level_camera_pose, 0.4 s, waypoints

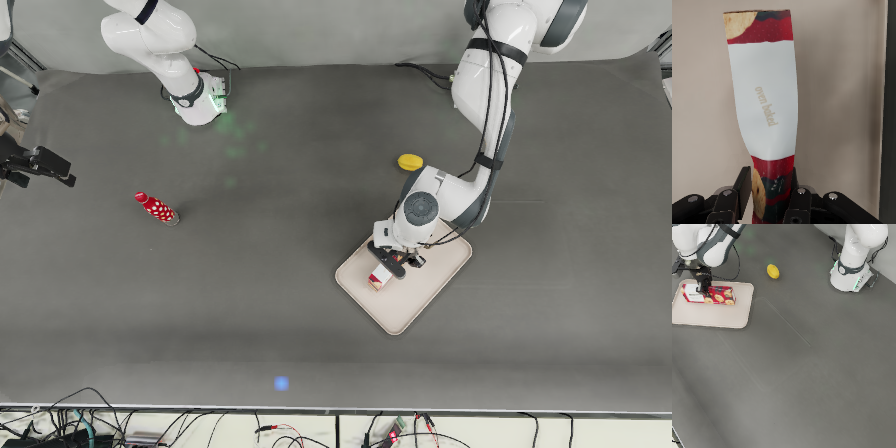R 154 979 245, 3 100 -2, -70 4 71, 34. Camera 1045, -4 94 33, 100 4 0
R539745311503600498430504571034

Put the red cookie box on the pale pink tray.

R538745311503600498430504571083
